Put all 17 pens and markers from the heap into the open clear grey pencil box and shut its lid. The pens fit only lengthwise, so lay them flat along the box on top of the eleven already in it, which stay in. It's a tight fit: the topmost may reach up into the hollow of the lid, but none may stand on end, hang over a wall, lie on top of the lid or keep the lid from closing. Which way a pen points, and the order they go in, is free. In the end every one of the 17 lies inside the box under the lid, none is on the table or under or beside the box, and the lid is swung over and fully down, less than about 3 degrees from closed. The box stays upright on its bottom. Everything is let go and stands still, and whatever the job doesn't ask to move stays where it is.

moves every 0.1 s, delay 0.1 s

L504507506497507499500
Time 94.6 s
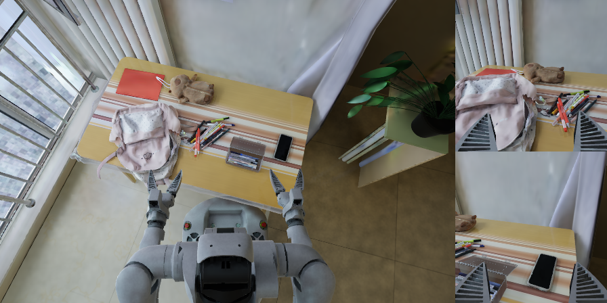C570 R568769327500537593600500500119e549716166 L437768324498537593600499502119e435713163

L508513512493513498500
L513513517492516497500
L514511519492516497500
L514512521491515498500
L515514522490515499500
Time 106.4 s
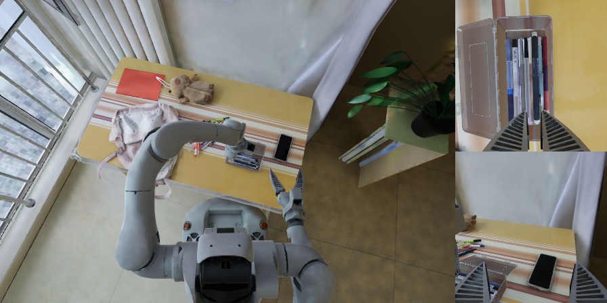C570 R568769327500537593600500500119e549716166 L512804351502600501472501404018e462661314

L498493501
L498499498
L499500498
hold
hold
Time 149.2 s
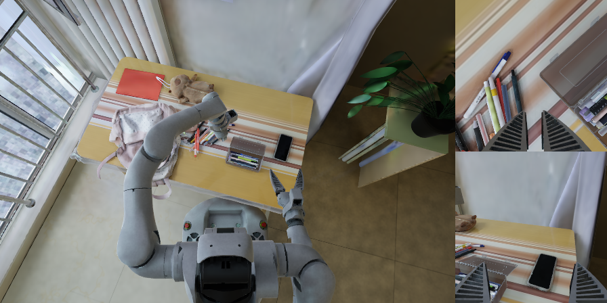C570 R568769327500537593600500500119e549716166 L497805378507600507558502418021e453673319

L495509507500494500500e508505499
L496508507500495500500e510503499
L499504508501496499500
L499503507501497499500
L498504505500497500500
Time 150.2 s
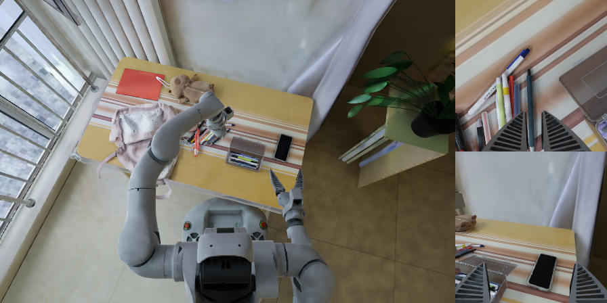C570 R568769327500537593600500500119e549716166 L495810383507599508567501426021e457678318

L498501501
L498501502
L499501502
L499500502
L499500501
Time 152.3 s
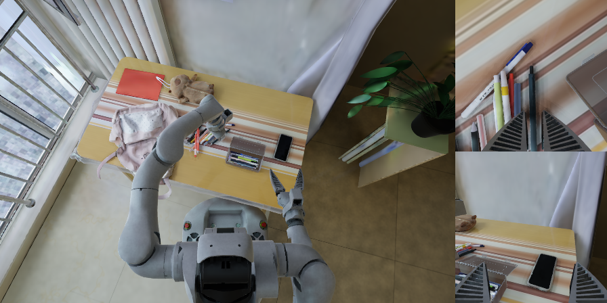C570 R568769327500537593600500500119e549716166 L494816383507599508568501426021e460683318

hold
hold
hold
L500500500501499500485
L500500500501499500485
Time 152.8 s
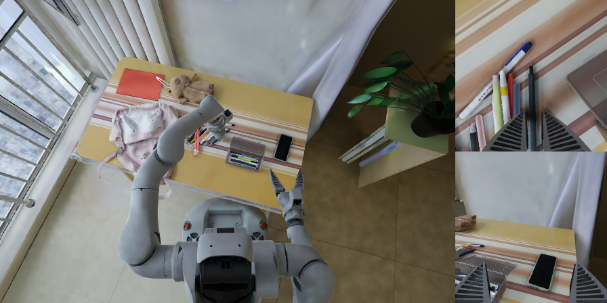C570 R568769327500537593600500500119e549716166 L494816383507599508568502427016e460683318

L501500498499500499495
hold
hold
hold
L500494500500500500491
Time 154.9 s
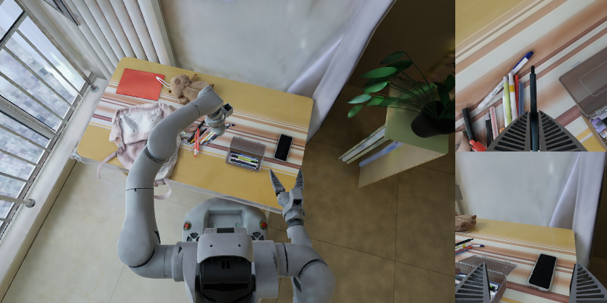C570 R568769327500537593600500500119e549716166 L495803382507599508567501426009e455673318

L518499485500518500491
L518499486501519500491
L520499485501520500491
L519499484500520500491
L519498485501520500491
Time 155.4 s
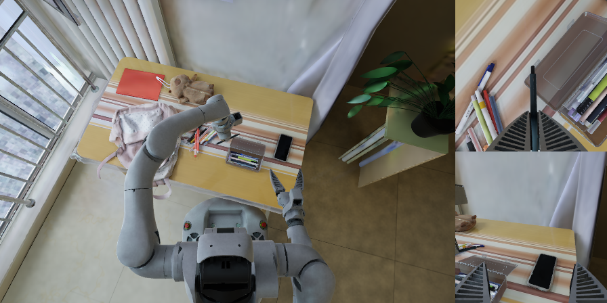C570 R568769327500537593600500500119e549716166 L504803374509599505541500409009e456670318

L520498485501520500491
L520499484500520500491
L520499484500520500491
L520499484501520500491
L520499484501520500491
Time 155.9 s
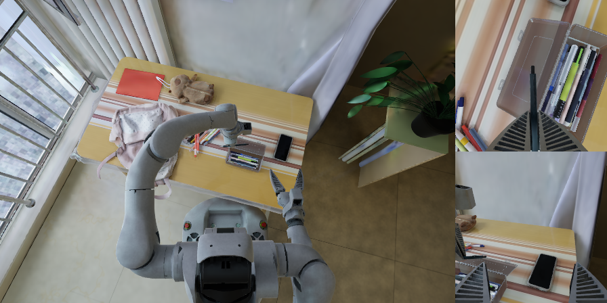C570 R568769327500537593600500500119e549716166 L513802366510599501508500400009e460666316

L520500484500519500491
L520500484500519500491
L522502481500516500491
L522504481500512500491e507505499
L517505484501509500491e504506500
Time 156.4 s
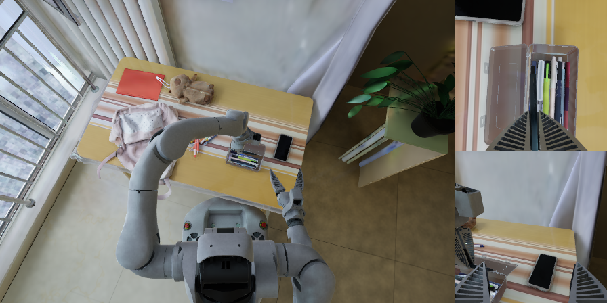C570 R568769327500537593600500500119e549716166 L523802357510599498478501402009e465665315

L507511490500504500491
L501513498
L500511501
L500508502
L500505502501501500514
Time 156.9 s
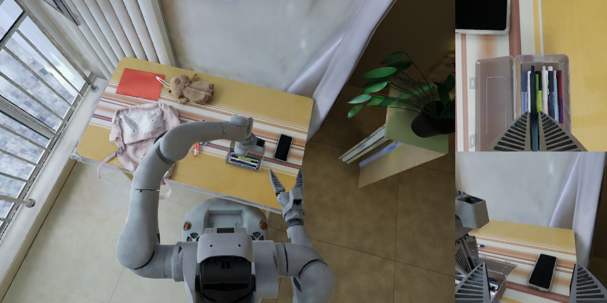C570 R568769327500537593600500500119e549716166 L526806353510599497473500404009e467668315

L500503502501501500509
L500502502501500500507
L500502502
L500501502
hold
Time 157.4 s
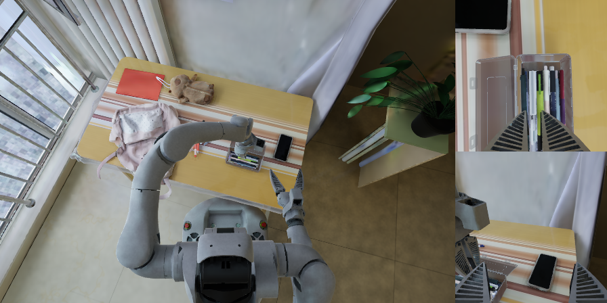C570 R568769327500537593600500500119e549716166 L526807354510599498473501404018e467668315

L500497501
L500493501
L499487501
L500482500
L500488499
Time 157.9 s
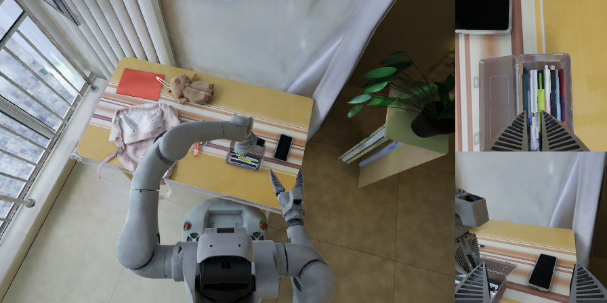C570 R568769327500537593600500500119e549716166 L526804355510600499473501404018e466667315

L500495499
L500498498
L501498498
L501499497
L501499497
hold
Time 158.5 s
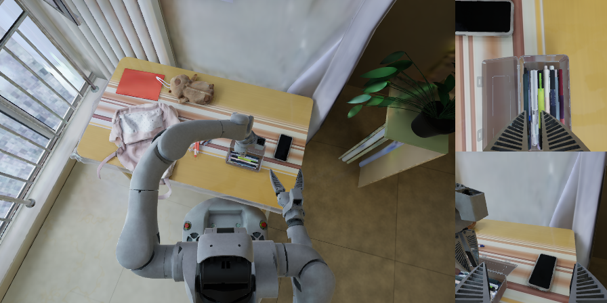C570 R568769327500537593600500500119e549716166 L526802354510599499473501404018e465665315

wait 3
L488500500500504500500
L475500500500508501500
L468500503501513501500
L469499503502518501500
L469499503502519501500
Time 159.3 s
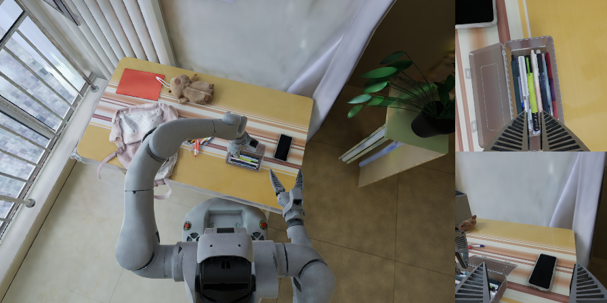C570 R568769327500537593600500500119e549716166 L517802354508600497460501408018e459662315

L469499502502519501500
L469499502502520500500e475494502
L470499501501520500500e474496502
L468500500501519501505
L468500500501519501505
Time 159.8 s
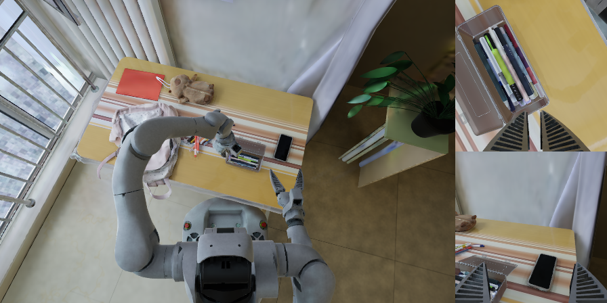C570 R568769327500537593600500500119e549716166 L501802354506600498431503428018e449658315

L469499500501520501505
L468499500501520501500
L469500500501519501500
L470500501502519500500
L470500501502519500500e478498498
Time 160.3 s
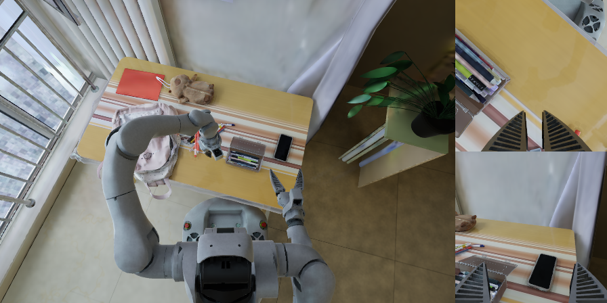C570 R568769327500537593600500500119e549716166 L484802354503600499410502456023e441655314

L470499500501519501500e478499498
L470502499501519501500
L472505499501518501500
L481504499500511500500
L487506499500506500500
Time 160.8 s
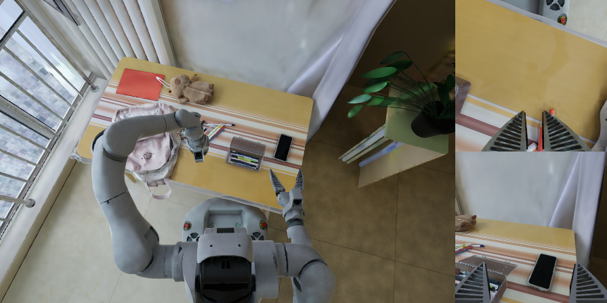C570 R568769327500537593600500500119e549716166 L470803354501600501401501487023e433654313

L487508501500505500500
L488509500500505500500
L489508500500503500500
L491507500500502500500
L492506500500502501500
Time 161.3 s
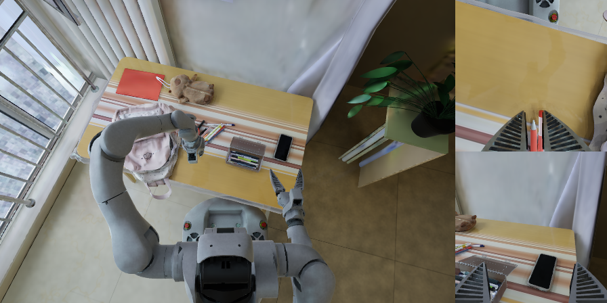C570 R568769327500537593600500500119e549716166 L464806354501600501400501495023e430656313

L493505500500502501500
L494505500500502500500
L494505500500502500500
L493505500500502500500
L495504500
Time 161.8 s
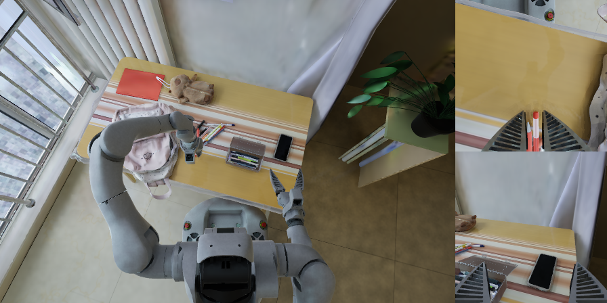C570 R568769327500537593600500500119e549716166 L462808354501600501400501498023e430657313

L497503500
L498502500
L498501500
L498501500
L498501500
L498501500
hold
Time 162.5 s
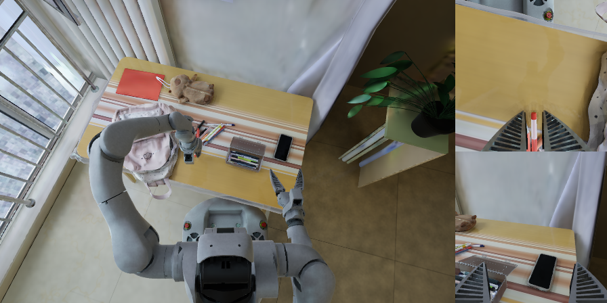C570 R568769327500537593600500500119e549716166 L461809354501600501400501498023e430657314

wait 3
L500502500
L500505501
L500506501
L501504500
L501503501
L501504502
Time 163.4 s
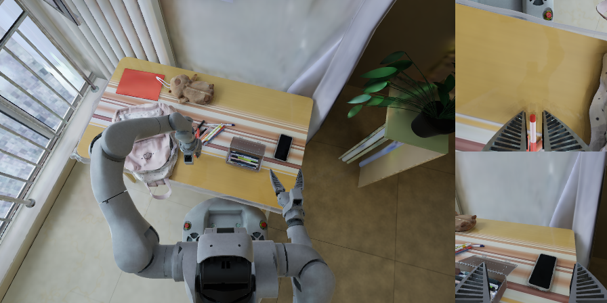C570 R568769327500537593600500500119e549716166 L461811354501600501400501498023e430659314

L501506502
L501504501
L501504501
L501505501
L501505501
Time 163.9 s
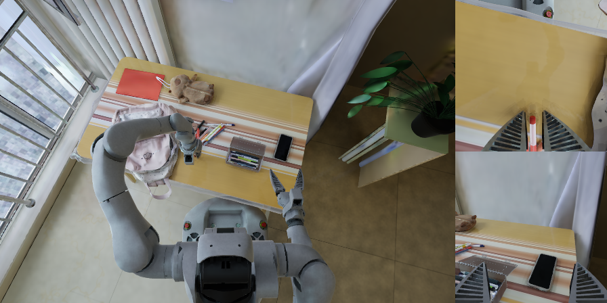C570 R568769327500537593600500500119e549716166 L461813354501600501400501498023e430660315

L501503501
L501503502
L501504502
L501503501
hold
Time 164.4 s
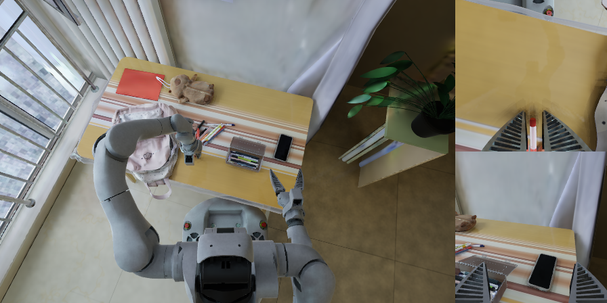C570 R568769327500537593600500500119e549716166 L461815354501600501400501498023e431662315

hold
hold
L501500501500501500483
L501500501500501500483
L500500500500500500496
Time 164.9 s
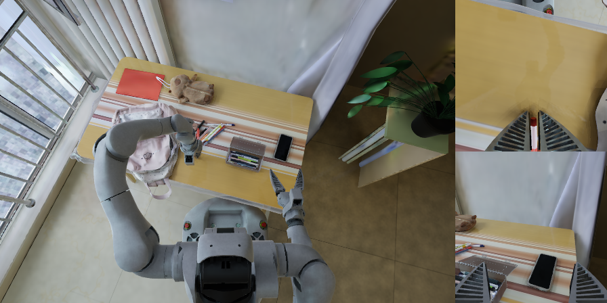C570 R568769327500537593600500500119e549716166 L461815355501600501400501499010e431662315

hold
hold
hold
L500495500500500500492
L500490500500500500492
L500484500500500500492
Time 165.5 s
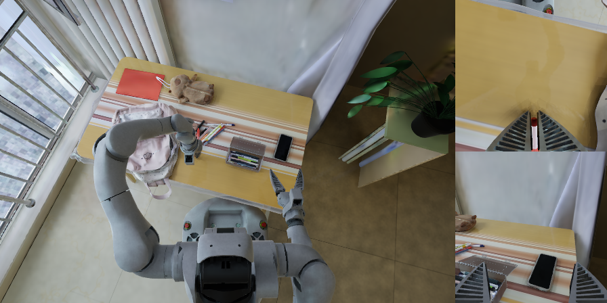C570 R568769327500537593600500500119e549716166 L461814355501600502400501499009e431660315

L500480499
L500476499
L501473499
L501482500
L501492500
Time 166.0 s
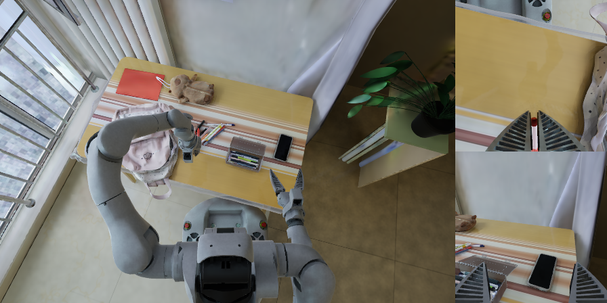C570 R568769327500537593600500500119e549716166 L461804355500600502400501499009e429654313

L501498499
L501499498
hold
hold
hold
hold
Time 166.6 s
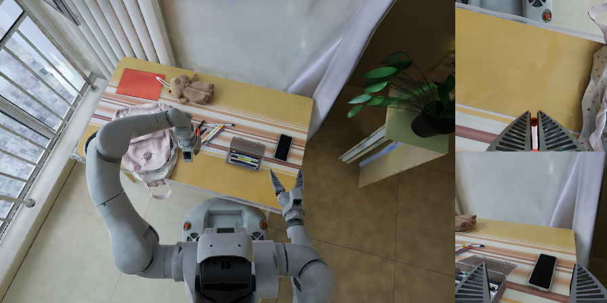C570 R568769327500537593600500500119e549716166 L461803355500600502400501499009e429654312

hold
L515500499500494500492
L530500498500488500492
L522501499501492501492
L521502498500491501492
L530502498500485500492
L522502500501489500492
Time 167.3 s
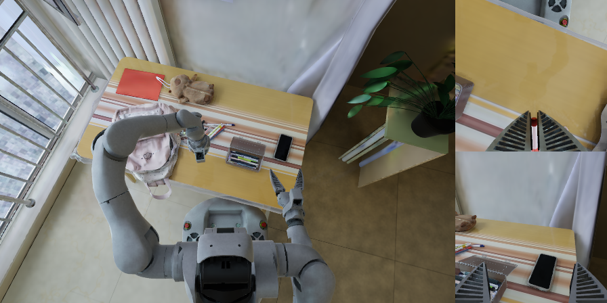C570 R568769327500537593600500500119e549716166 L475802354501600501403501477009e434654313

L521503499501489501492
L530502497500484501492e511509505
L522502498500489501492e507509504
L520505497500488500492
L529503497500484500492
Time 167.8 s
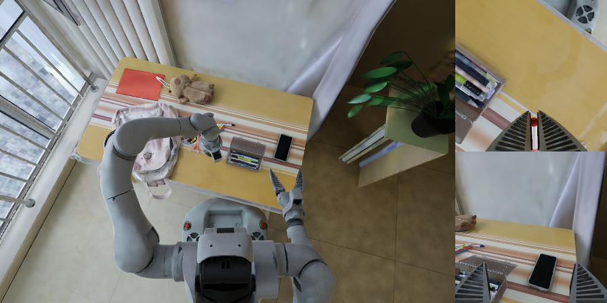C570 R568769327500537593600500500119e549716166 L487802353500600502410501457009e440657315

L522502498500489501492
L521503499500489501492
L529502499500484500492
L522502500501488501492
L521503500501488501492
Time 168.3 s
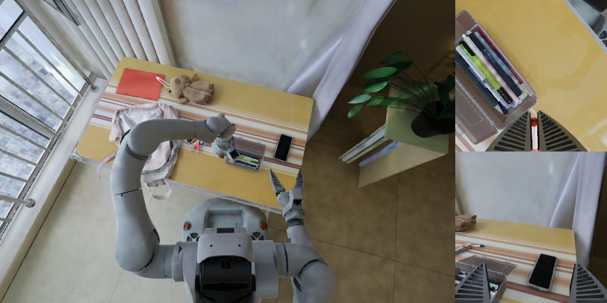C570 R568769327500537593600500500119e549716166 L500802352500600501421501439009e448660316

L530502499500484500492e519515502
L522503499500489501492e514513502
L520505497500488501492
L529503498500484501492
L523502500501489501492
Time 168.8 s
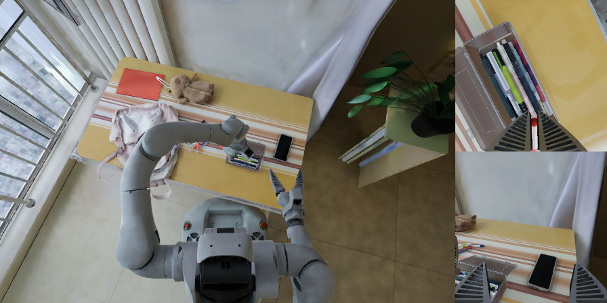C570 R568769327500537593600500500119e549716166 L513802351500600501438500422009e456664316

L523503498501488501492
L530502498500484500492
L523502499500488500492
L524503499500488500492
L531502499501484500492
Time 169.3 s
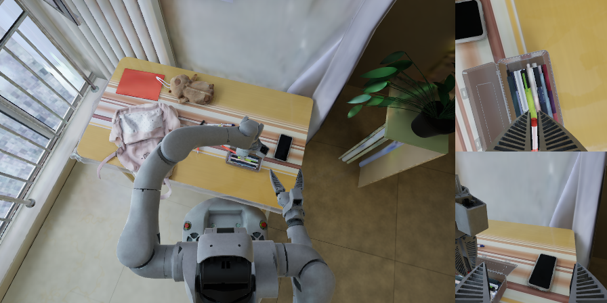C570 R568769327500537593600500500119e549716166 L528802351499600501459501409009e469671314

L523503497501489501492
L523505497500495501492e522518492
L526505498500496500492e524520489
L525508495500497500492
L520506498500498501492
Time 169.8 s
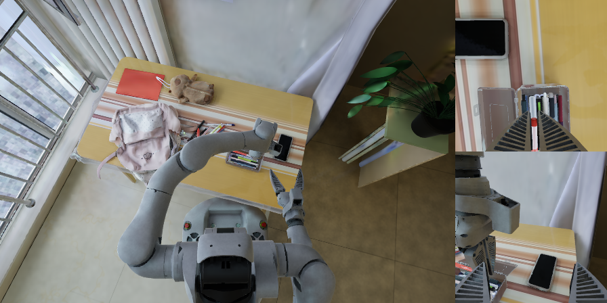C570 R568769327500537593600500500119e549716166 L540803350499600501470500404009e480677310

L511506500
L504507500
L499507501e497507502
L499506503e496507503
L498506500500499500514
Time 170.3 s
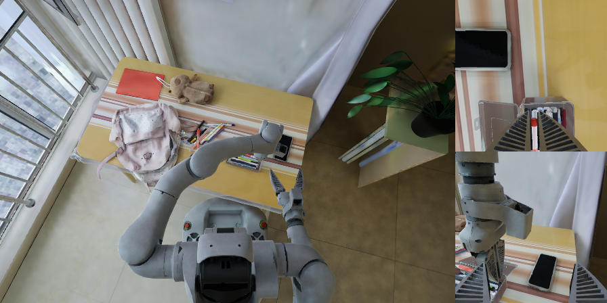C570 R568769327500537593600500500119e549716166 L544806349499600501471500404009e486681307

L498503502501499500509
L498501503501500500507
L498501503
L499500503
L500500503
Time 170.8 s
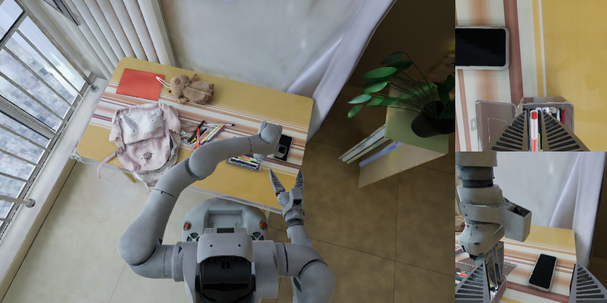C570 R568769327500537593600500500119e549716166 L544807349499600500472500404017e485682307

L500497502
L500493501
L499488501
L498485502
L499490500
L499496499
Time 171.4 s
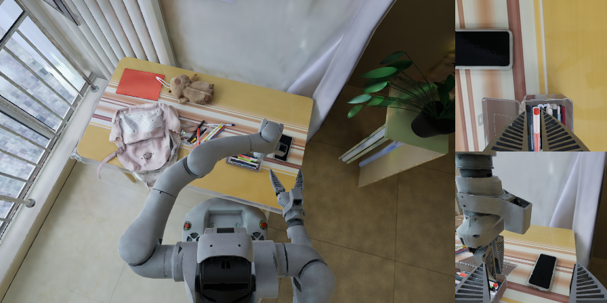C570 R568769327500537593600500500119e549716166 L544802350499600502471501404017e484680308

L499499498
L499499498
L499500498
L499500498
hold
hold
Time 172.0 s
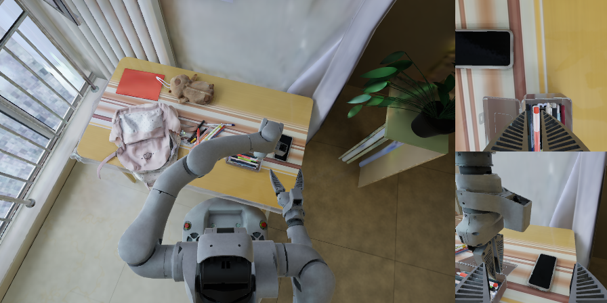C570 R568769327500537593600500500119e549716166 L544802350499600501471501404017e482679309

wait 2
L488500504500502500500
L476500509500504500500
L468500515501510500500
L465500516501515500500
L477499513501511500500
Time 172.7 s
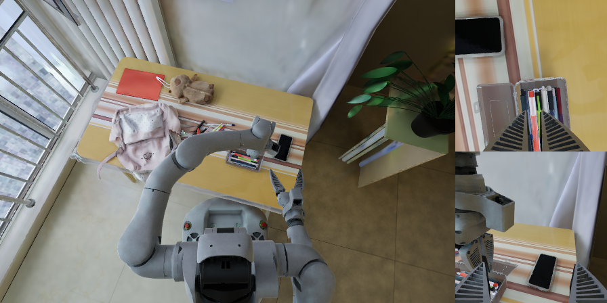C570 R568769327500537593600500500119e549716166 L534802352499600500462500408017e475676313

L477499513501511500500
L470500513501516500500
L477500511500511500500
L477499511500511500500
L470500513501516500500
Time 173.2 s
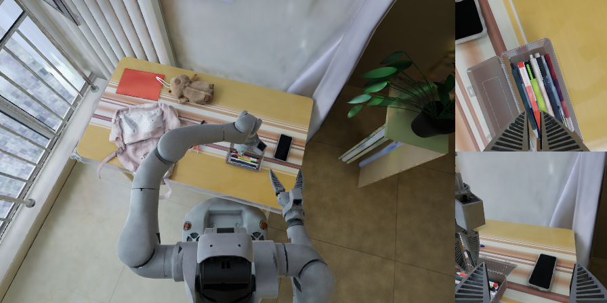C570 R568769327500537593600500500119e549716166 L523802356499600501443500418017e463672317

L477500510501511500500
L477499510500510500506
L470500512500515500506e483490501
L477500510500511500500e489491500
L480497511501512500500
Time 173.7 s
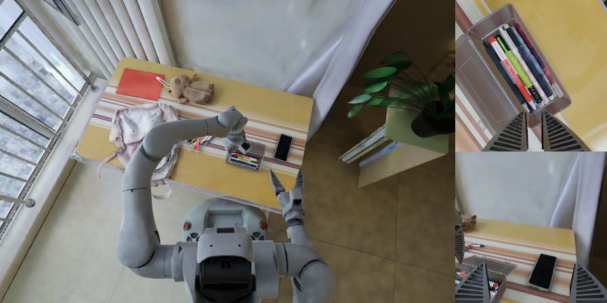C570 R568769327500537593600500500119e549716166 L509802360499600500426500433021e453669318

L472499513501516500500
L478500510501511500500
L479500510500511499500
L471501512500515499500
L477500510501510500500
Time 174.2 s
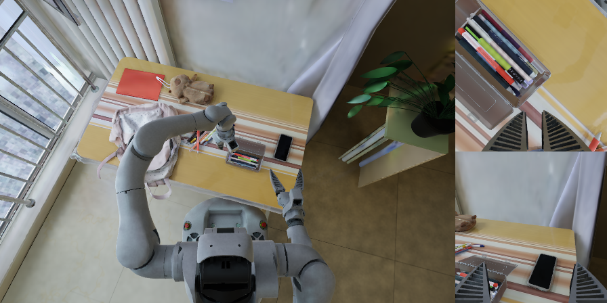C570 R568769327500537593600500500119e549716166 L497802364500600501413500451022e447667318

L478499510501511500500
L471500513501516500500
L477501510500510500500
L477500509500510500500
L470501512500516500500
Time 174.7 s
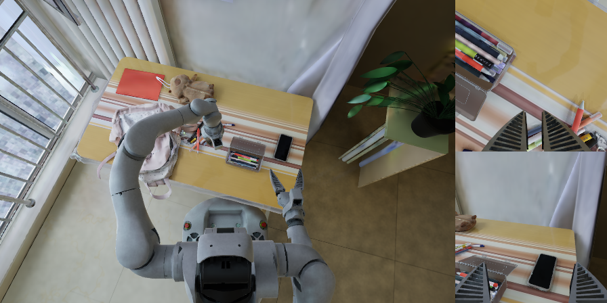C570 R568769327500537593600500500119e549716166 L486802369500600501405500470022e441667318

L477501508500511500500
L478503507500510500500
L474505509500513500500
L476504507499511500500
L482508504499506500500
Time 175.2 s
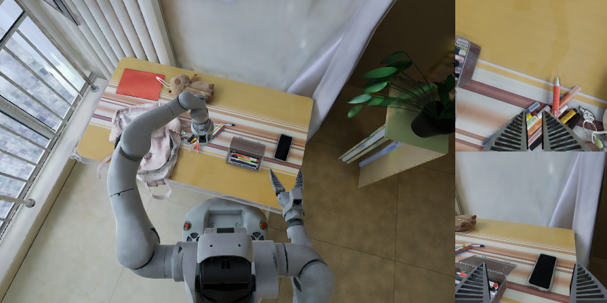C570 R568769327500537593600500500119e549716166 L474802374501600502400501492022e438669318

L484511504500504501500
L486511503500503501500
L489509502
L490508502500502500500
L491507502
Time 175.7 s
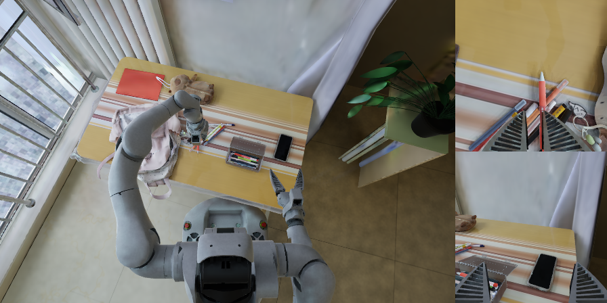C570 R568769327500537593600500500119e549716166 L468806376501600502400501498022e438672319

L492506501499502501500
L493506501
L494506500e498505500
L494505500500502500500e495504500
L493505500
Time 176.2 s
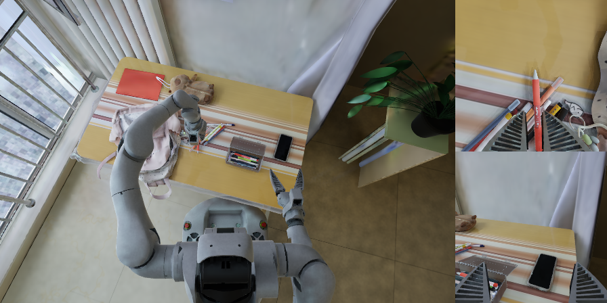C570 R568769327500537593600500500119e549716166 L465808377500600501400500501022e439674319

L496503500
L498502500
hold
hold
hold
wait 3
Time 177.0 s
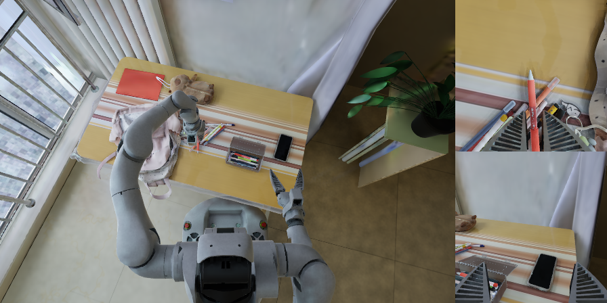C570 R568769327500537593600500500119e549716166 L464809377500600501400500501022e438675319

hold
L500502501500499500500
L500504501
L501505500500498500500
L502505500
L502505501500497500500
L502505501
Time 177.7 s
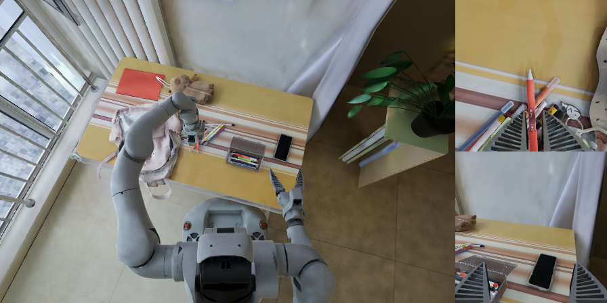C570 R568769327500537593600500500119e549716166 L463811377500600501400500499022e438677319

L502505500
L502505500
L501505500
L501505500
L500505500
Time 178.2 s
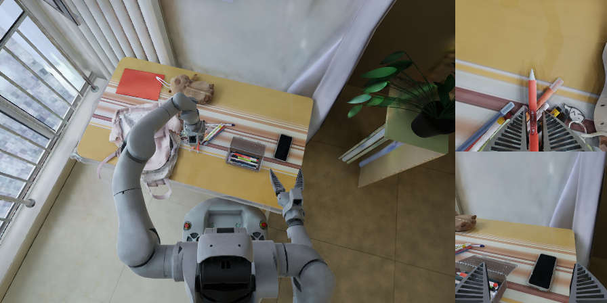C570 R568769327500537593600500500119e549716166 L464813377500600501400500498022e439678319

L500503501
L501501501
hold
hold
hold
L500501500500500500486
